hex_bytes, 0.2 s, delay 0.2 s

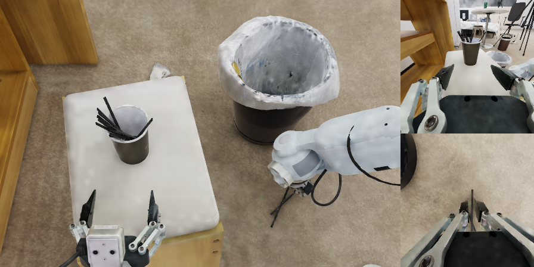R 249 1121 509, 19 97 18, 68 0 -73, 14. L -111 650 287, 0 23 97, 100 0 0, 84. Camera 1138, 0 86 52, 100 0 0

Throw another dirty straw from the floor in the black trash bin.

8037F481180480D7F3ED280080080080080080027D
